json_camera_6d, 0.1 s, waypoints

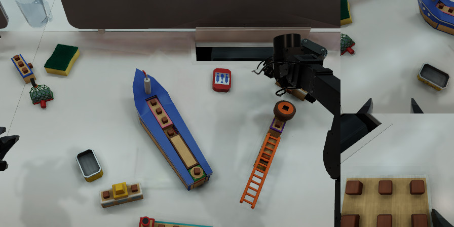R 357 -93 888, 48 0 88, 73 56 -40, 87. L -321 43 617, 39 -18 90, 86 42 -29, 35. Camera 719, 0 -57 -82
{"right": {"position": [0.357, -0.093, 0.888], "rotation": [0.490, -0.829, -0.268, 0.726, 0.559, -0.402], "gripper": 0.087}, "left": {"position": [-0.321, 0.043, 0.617], "rotation": [0.329, -0.890, -0.315, 0.861, 0.419, -0.286], "gripper": 0.035}}

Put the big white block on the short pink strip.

{"right": {"position": [0.356, -0.095, 0.887], "rotation": [0.487, -0.827, -0.281, 0.727, 0.562, -0.394], "gripper": 0.047}, "left": {"position": [-0.321, 0.043, 0.617], "rotation": [0.326, -0.891, -0.317, 0.861, 0.418, -0.289], "gripper": 0.036}}
